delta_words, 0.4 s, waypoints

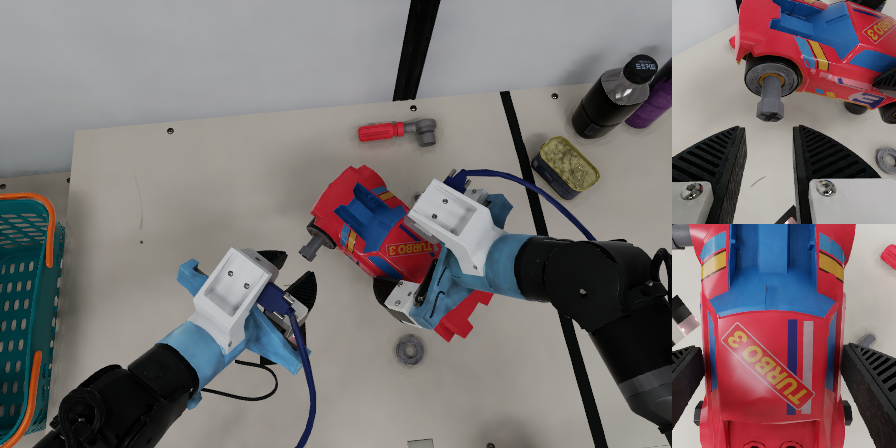R 85 552 160, -48 81 33, 59 3 80, 95. L -59 548 133, 49 60 63, 80 -1 -60, 30. Camera 723, -1 94 33, 100 1 0

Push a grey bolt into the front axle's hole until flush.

R right 0 tipaway 0 close 41 L right 5 down 2 away 7 tipaway 0 close 27
